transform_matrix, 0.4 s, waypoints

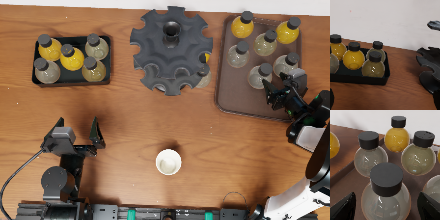R 431 -322 110, 88 39 -27, 39 -92 -2, 60. L 243 252 193, 100 1 -8, 2 -99 16, 93. Camera 37 26 905, 33 0 -94, 3 -100 2
right matrix: 0.252 0.395 0.883 0.431 0.089 -0.919 0.385 -0.322 0.964 -0.019 -0.267 0.110; gripper: 0.060
left matrix: 0.078 0.021 0.997 0.243 0.162 -0.987 0.008 0.252 0.984 0.160 -0.080 0.193; gripper: 0.093

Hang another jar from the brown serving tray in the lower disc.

right matrix: 0.227 0.395 0.890 0.460 0.095 -0.919 0.384 -0.312 0.969 -0.003 -0.246 0.109
left matrix: 0.077 0.021 0.997 0.243 0.161 -0.987 0.008 0.252 0.984 0.160 -0.080 0.193
